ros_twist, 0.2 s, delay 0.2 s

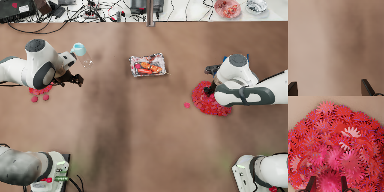R 395 -354 80, -3 -2 -100, 14 -99 2, 37. L 400 416 181, 0 0 -100, 1 -100 0, 87. Camera -2 4 1070, 36 3 -93, 2 -100 -2

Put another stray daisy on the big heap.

right_twist: {linear: {x: -0.003, y: 0.002, z: 0.001}, angular: {x: 0.00, y: 0.00, z: 0.00}}
right_gripper: {position: 0.000}
left_twist: {linear: {x: 0.000, y: 0.000, z: 0.000}, angular: {x: 0.00, y: 0.00, z: 0.00}}
left_gripper: {position: 0.088}
